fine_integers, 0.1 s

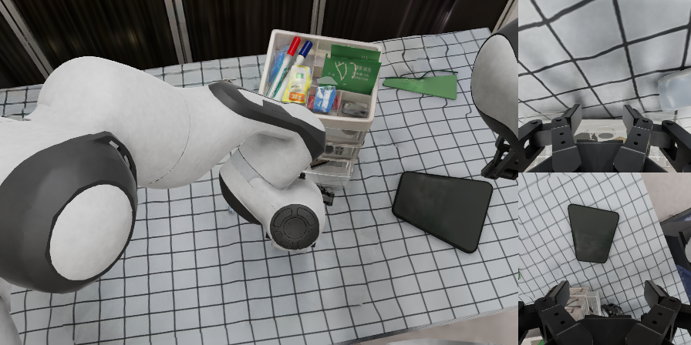R 300 -396 326, 2 -1 -100, -90 44 -2, 85. L 423 -168 25, 54 -22 -81, 38 92 1, 50. Camera 50 -8 880, 44 -9 -89, -19 -98 0
30035,-39558,32557,-16583,26571,-255,8497,42259,-16820,2507,4952,24776,-1478,4997

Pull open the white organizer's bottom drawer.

30063,-39545,32527,-16579,26566,-253,8497,42345,-16830,2863,4935,24722,-1514,5006
